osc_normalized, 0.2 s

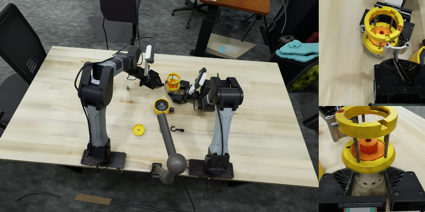R 421 -45 25, 34 93 -17, 94 -34 0, 56. L 395 19 100, 2 -80 -59, -100 -1 -1, 3. Camera -170 -8 846, 50 3 -87, 9 -100 2

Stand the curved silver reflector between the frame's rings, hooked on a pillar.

[0.000, 0.000, 0.000, 0.000, 0.000, 0.000, 0.68, 0.015, -0.013, 0.001, 0.012, -0.003, 0.027, 1.00]
